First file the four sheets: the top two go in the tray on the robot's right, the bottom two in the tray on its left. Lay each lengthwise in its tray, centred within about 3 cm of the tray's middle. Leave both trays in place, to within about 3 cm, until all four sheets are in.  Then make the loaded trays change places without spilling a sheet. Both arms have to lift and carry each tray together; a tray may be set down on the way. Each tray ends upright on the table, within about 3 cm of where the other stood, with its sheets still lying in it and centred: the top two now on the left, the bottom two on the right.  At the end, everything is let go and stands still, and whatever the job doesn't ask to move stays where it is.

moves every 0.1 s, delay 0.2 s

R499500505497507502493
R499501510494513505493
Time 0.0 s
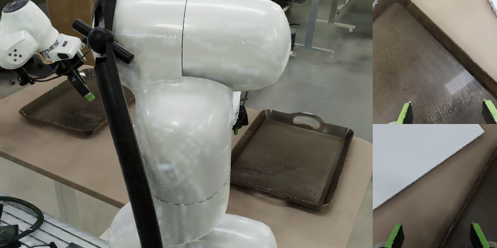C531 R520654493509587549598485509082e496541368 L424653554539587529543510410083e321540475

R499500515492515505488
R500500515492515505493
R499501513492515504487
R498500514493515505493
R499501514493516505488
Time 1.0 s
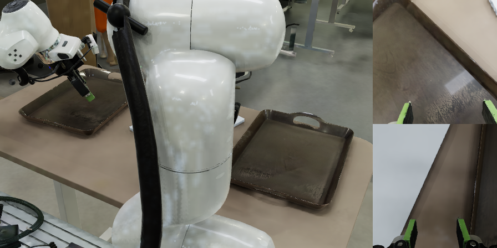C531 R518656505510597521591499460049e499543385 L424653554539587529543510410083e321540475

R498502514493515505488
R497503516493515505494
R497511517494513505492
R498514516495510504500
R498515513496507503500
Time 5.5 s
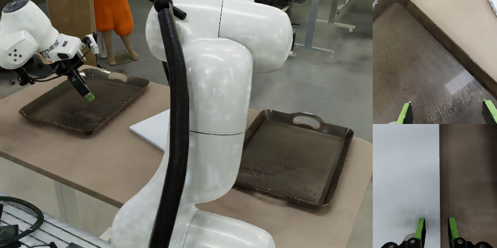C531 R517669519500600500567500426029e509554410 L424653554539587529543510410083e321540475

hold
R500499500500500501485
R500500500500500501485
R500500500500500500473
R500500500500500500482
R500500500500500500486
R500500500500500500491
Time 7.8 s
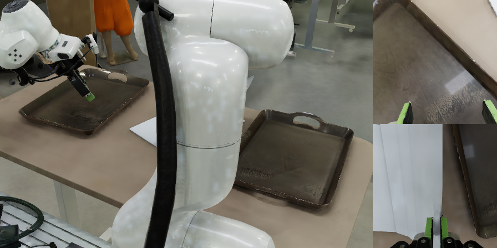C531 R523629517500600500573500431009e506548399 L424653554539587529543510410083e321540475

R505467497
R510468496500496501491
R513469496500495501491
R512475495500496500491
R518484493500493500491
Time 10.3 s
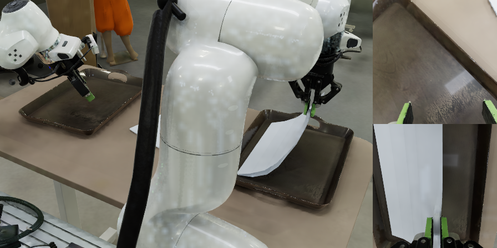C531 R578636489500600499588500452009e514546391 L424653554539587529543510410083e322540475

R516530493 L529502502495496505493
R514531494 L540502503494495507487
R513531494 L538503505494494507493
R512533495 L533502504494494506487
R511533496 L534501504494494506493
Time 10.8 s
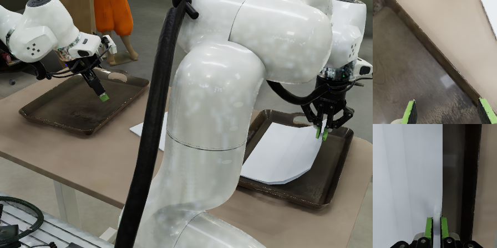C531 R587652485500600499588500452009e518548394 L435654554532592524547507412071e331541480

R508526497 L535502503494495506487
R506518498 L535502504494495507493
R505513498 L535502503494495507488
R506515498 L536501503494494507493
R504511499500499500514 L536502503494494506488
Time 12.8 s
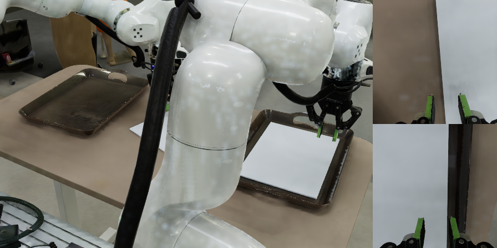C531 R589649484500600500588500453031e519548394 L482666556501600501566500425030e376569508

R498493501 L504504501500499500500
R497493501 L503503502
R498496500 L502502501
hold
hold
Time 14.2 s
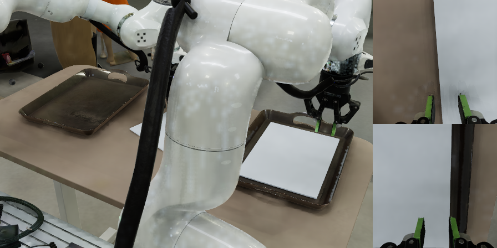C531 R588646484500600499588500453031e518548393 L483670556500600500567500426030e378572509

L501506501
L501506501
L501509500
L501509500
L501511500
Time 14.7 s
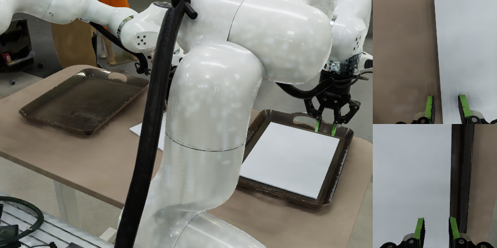C531 R588646484500600500588500453031e518548393 L483672557500600500568500426030e378572509

L501513500
L500500500
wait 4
L500500500500500500485
L500499500499500500485
L500499500499500501473
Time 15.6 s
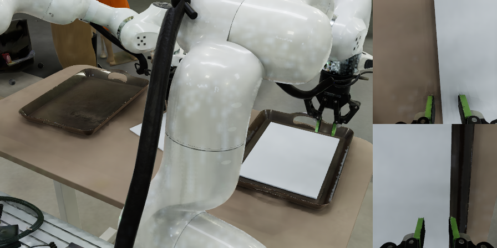C531 R588646484500600500588500453031e518548393 L483672557500600500567500426029e378572509

L499500500499500501482
L501500499499500500485
L501501499500500500491
L501501499500500500492
L501501499500500500492
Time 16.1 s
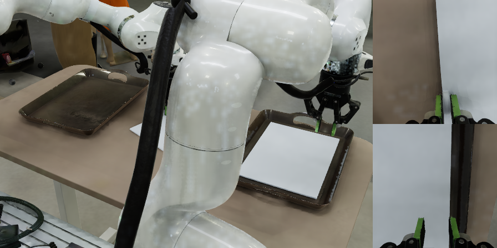C531 R588646484500600500588500453031e518548393 L483672557499600500568501426009e378572509

hold
L496486501500499500492
L491472502500497500492
L487462502500497500492
L486463501500497500492
L487468501499497500492
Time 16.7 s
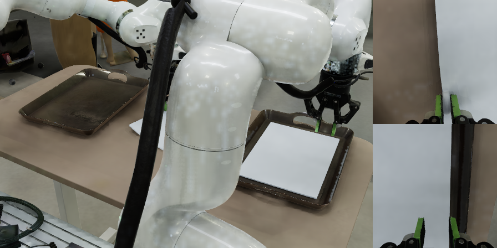C531 R588646484500600500588500453031e518548393 L482665557500600500569500428009e376570508

L488469502499497500492
L487466502500497500492
L487466501500497500492
L487467500500497501492
L487467502500496500492
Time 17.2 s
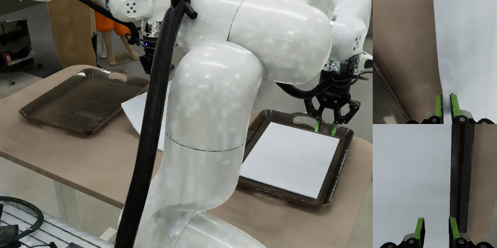C531 R588646484500600500588500453031e518548393 L476648558500600500573500432009e370563506

L488466502500496500492
L488467501
L487466502499497501492
L488466502499497500492
L488467502500497500492
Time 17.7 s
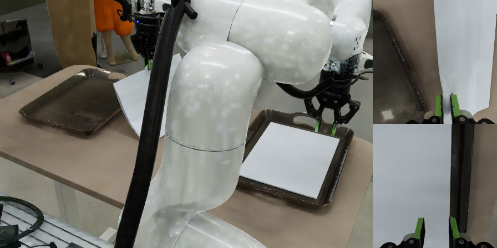C531 R588646484500600500588500453031e517548393 L470632559500600500577500436009e365557503

R491501504 L486466501500497500492
R482502509501500501500 L485467501500496501492
R478502511 L486467502499496500492
R476502512502500501500 L482471502499495500492
R473502514502500502500 L476474503500493500492
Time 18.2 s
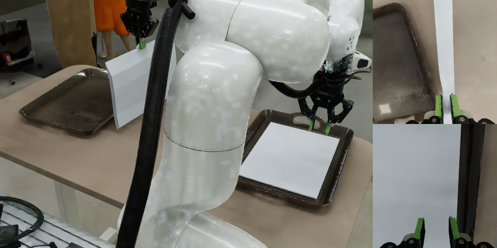C531 R583646487499600500588501453031e516547393 L464615561500600500581500441009e361554501

R467502516 L469483505500492500492
R469502516501500502500 L466491504500491500492
R470502515 L465504505500492500492
R470502515502500502500 L468509506500493500492
R469502515 L472517506500495500492
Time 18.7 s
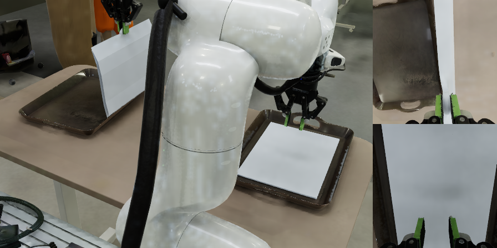C531 R568647495497600502588504453031e513547393 L451606564500600500588500453009e353549498

R470502515502500502500 L476522507
R470502515 L476523508
R470502516502500502500 L474520509
R469503516 L471514511
R470503516502500502500 L471513511
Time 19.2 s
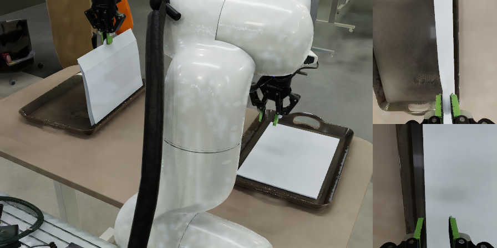C531 R552648503494600505588507454031e511547394 L438616568499600500591501458009e345545494

R470503516 L470512511
R470503517501500502500 L470513511
R470503517501500502500 L472515511
R470503518 L473517510
R471502517502500502500 L475519510
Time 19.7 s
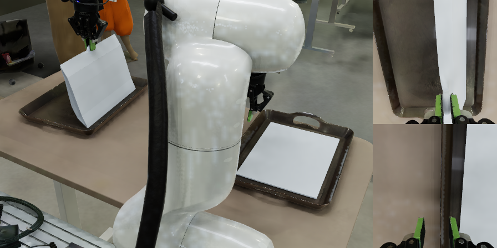C531 R536649511492599508588511455031e508547396 L423624575499600500591501458009e339543491

R469502517 L475520509
R470503517501500502500 L476521509
R470503517501500502500 L477523508
R470503518 L479524508
R470502516502500502500 L481526507
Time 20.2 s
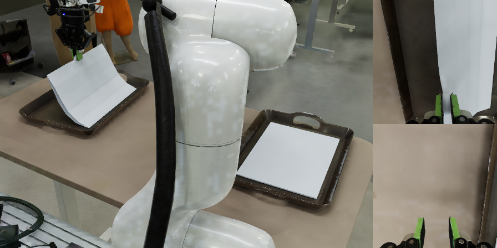C531 R521651519489599510588514455031e507548400 L410635581499600500591501458009e336543491

R469502517 L482527507
R471502517501500502500 L483528507
R470503518501500502500 L485529507
R471503518 L487530506
R470503517501500502500 L489531505
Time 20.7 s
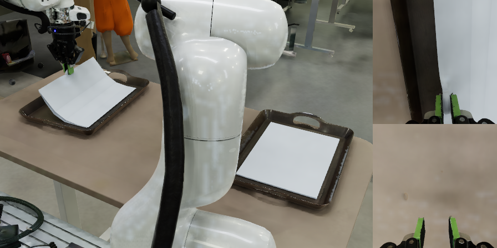C531 R505652527487598513588518456031e505551405 L401650585499600500591501458009e335543493

R470502517501500502500 L489530505
R470502517502500502500 L491522504
R469502517 L494516503
R470502517501500501500 L496512502
R471502518501500502500 L495514502
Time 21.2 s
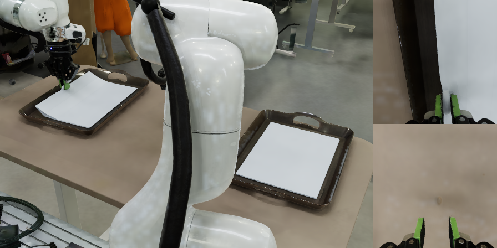C531 R489653536484597515588521457031e503554411 L396664587499600500591501458009e338545498

R471503517 L496509502500500499514
R470503517501500502500 L498501501500500499511
R469502517502500502500 L500495500500500500511
R471502518 L499494499500500500509
R471503517501500501500 L495482504498500497500
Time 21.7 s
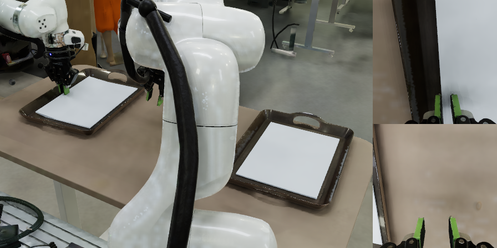C531 R473654544481597518587525458031e500559418 L394669588500600500591500458015e339545499

R469503517 L490470508497500493500
R483502510 L491476506497500494500
R487503509500500501500 L490491505496500493508
R487505510 L492502507496501492508
R480507511501500502500 L487499514496500490506
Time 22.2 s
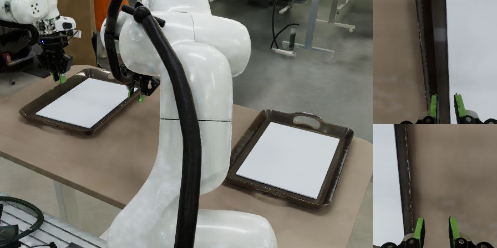C531 R460655551480596519587527459031e496564425 L391660591507600497591492458021e335544497

R488505508 L492497508498500495500
R495503506 L498499503498501496500
R494503505 L497500504498501496500
R490506505 L492499506497500495500
R493506505 L494499505498500496500
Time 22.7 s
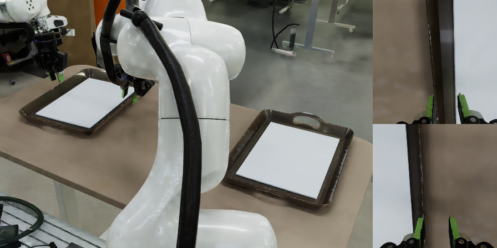C531 R454657554478595521587529459031e495567428 L388660595518598492589480459028e335545500

R496503505 L498499504498500496500
R496503505 L497500503498500496500
R494504504501500501500 L495499504498501497500
R495504504 L496498504499501497500
R498502503 L499498502
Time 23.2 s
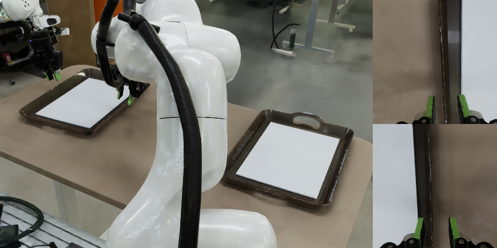C531 R450659556478595521587529460031e493570430 L385661597525596488587473460028e335546502

R498501501
hold
hold
hold
hold
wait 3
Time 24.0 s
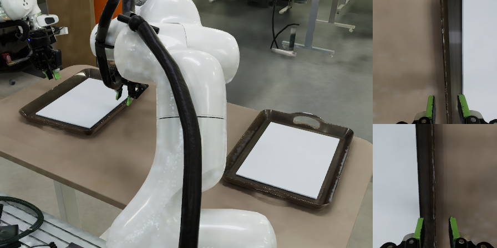C531 R449660557477595522587530460031e493571430 L385661598526596487587471460028e335546503

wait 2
R496510501 L503511497
R491520503 L506521495
R490523505 L509524496
R492518505 L509519499
R497509503500500499489 L505511500500499500493
R498506502500500499489 L503509500500499500493
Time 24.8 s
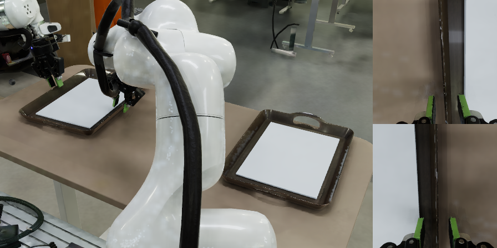C531 R446668558477595521586530460031e492574433 L387667596527595487587470460028e336547505

R500504502500500499471 L502505500501500500474
R501501501500500499479 L502502501501500500480
R501499500501500499481 L501500501500500500482
R500499500501500500489 L501500500500500500492
R500494500501500500490 L501495500500500500492
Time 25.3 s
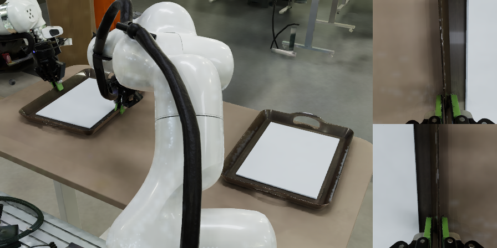C531 R445670558477595520587530460010e491576434 L388670596527595487587470460009e337547506

R500490500500500500490 L501491500500500500492
R500482500 L501483499
R499478499 L501479499
R499486499 L500486499
R498496499 L500496499
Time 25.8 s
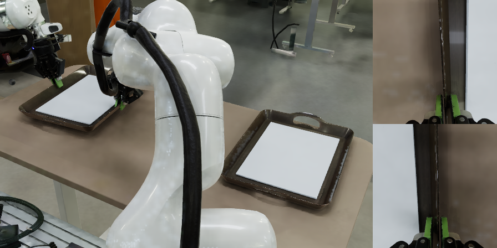C531 R445665559477595521587530460010e491575434 L388666596527595487587470460009e336547504

R498502500 L500502500
hold
hold
hold
hold
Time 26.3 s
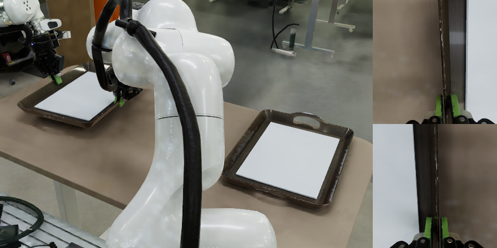C531 R445663558477595521586530459010e492573432 L387663596527595487587470460009e336546503

hold
R512499493 L514499494
R525498487 L527498488
R533498482 L536498483
R530498483 L532498483
R526500484 L528499485
R527500484501501500490 L530500485500501500492
R529500483 L532500484
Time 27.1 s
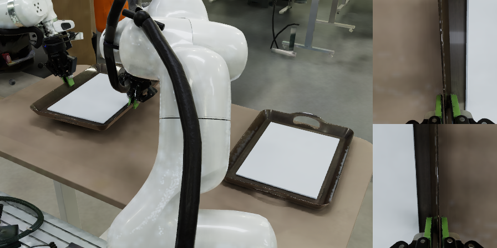C531 R458662552478595520587529459010e496566427 L401663590527596487587470460009e338546501

R528500483 L531500484
R529500484 L531500485
R529500484 L531500485
R528500484 L531501486
R528500484 L531500486
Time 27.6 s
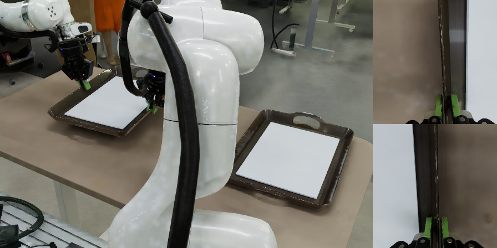C531 R474662544478595521586529459010e501559419 L416663581526596487586471459009e341546500

R528499484 L531500486
R528499484500501501490 L531500486
R528500484 L531501486500501500492
R528500484 L531501487
R528500484 L531501486
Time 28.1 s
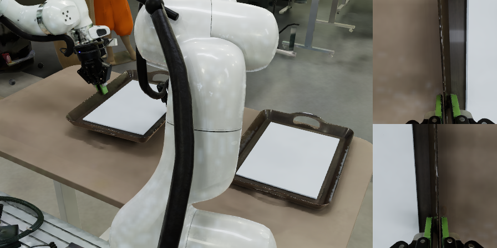C531 R489662535478595521586529458010e505555412 L432662573526596487586470459009e346547500

R528499484 L531500486
R528499484 L531500486
R528499484 L531501487
R528500484 L531501487
R527500484500501501490 L531502487
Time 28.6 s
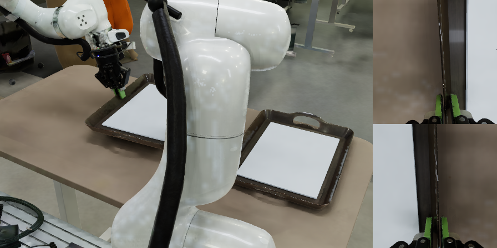C531 R505662527478595521586529458010e507551406 L448662565526596487586471458009e351550501

R525502485 L529504488500501500492
R521504487 L524505490
R515504490 L519506493
R510506493 L513507495
R507507495 L510509497
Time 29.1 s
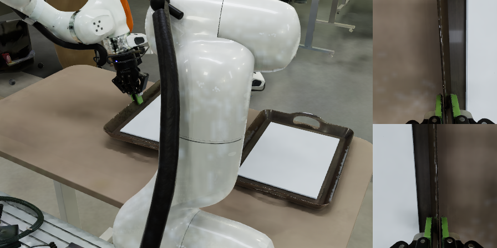C531 R518664520478595521585529457010e509550402 L462664558526596486586471457009e358553502

R504508497 L507510498
R503507498 L506508499
R501503499 L504504500
R500504499 L502504501
R499506500 L502506501
